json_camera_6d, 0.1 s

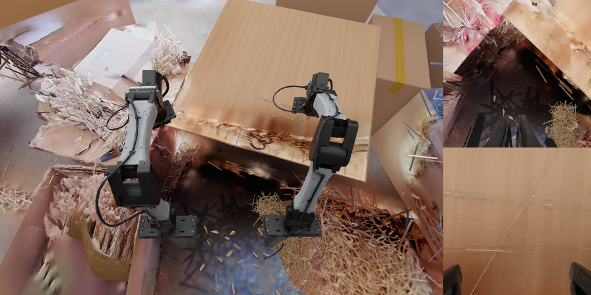R 364 -162 1076, 10 3 99, 98 19 -10, 81. L -211 -96 897, -3 16 99, 90 -42 9, 8. Camera 1455, 1 -47 -88
{"right": {"position": [0.364, -0.162, 1.076], "rotation": [0.191, -0.981, 0.015, 0.977, 0.189, -0.102], "gripper": 0.081}, "left": {"position": [-0.211, -0.096, 0.897], "rotation": [-0.427, -0.895, 0.130, 0.904, -0.418, 0.094], "gripper": 0.008}}

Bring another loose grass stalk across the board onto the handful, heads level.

{"right": {"position": [0.369, -0.159, 1.079], "rotation": [0.318, -0.948, 0.025, 0.936, 0.310, -0.166], "gripper": 0.039}, "left": {"position": [-0.213, -0.104, 0.890], "rotation": [-0.429, -0.898, 0.101, 0.903, -0.423, 0.074], "gripper": 0.009}}
